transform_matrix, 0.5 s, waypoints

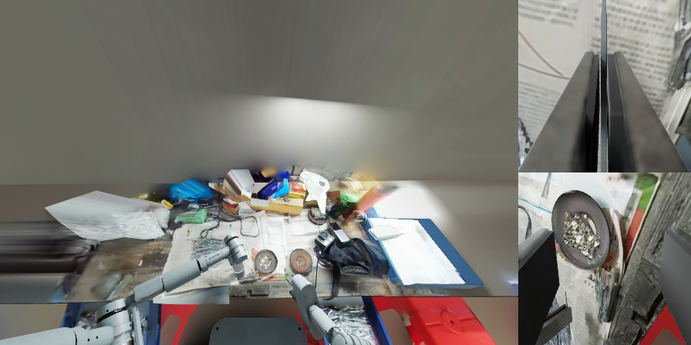R 344 -132 149, 58 22 -79, -74 -27 -61, 49. L 445 103 45, 1 1 -100, -93 -36 -1, 3. Base. Camera 168 1 971, 70 0 -71, 0 -100 0
right matrix: 0.343 -0.742 0.576 0.344 -0.939 -0.267 0.217 -0.132 -0.007 -0.615 -0.789 0.149; gripper: 0.049
left matrix: 0.362 -0.932 0.006 0.445 -0.932 -0.362 0.010 0.103 -0.007 -0.009 -1.000 0.045; gripper: 0.003
base: 0.000 0.000 0.000

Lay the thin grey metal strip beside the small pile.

right matrix: 0.336 -0.745 0.577 0.344 -0.942 -0.256 0.218 -0.133 -0.014 -0.616 -0.787 0.148; gripper: 0.050
left matrix: 0.062 -0.998 0.006 0.419 -0.998 -0.062 0.007 0.041 -0.006 -0.007 -1.000 0.030; gripper: 0.000
